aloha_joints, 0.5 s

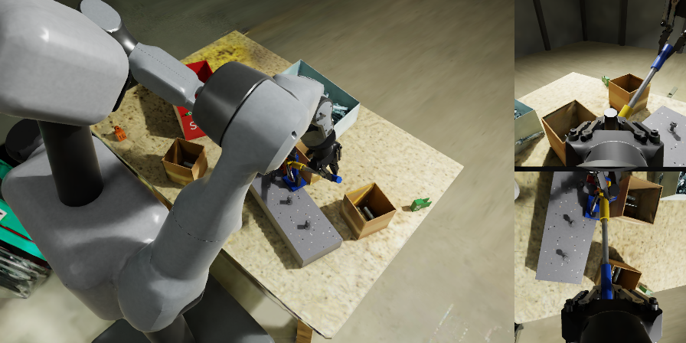R joints 91 81 -133 105 79 -30 -36, 513 -195 253, 30 -19 -93, 95 2 30, 19. L joints 133 52 -75 -103 -95 -6 -1, 550 -28 174, 48 -75 -46, -84 -54 0, 22. Camera -48 -480 1045, 43 44 -79, 71 -70 0
[2.318, 0.905, -1.301, -1.798, -1.653, -0.111, -0.022, 0.25, 1.596, 1.412, -2.315, 1.824, 1.373, -0.518, -0.633, 0.21]

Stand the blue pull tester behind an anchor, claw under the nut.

[2.318, 0.905, -1.301, -1.798, -1.653, -0.111, -0.022, 0.00, 1.576, 1.425, -2.301, 1.818, 1.389, -0.531, -0.616, 0.00]
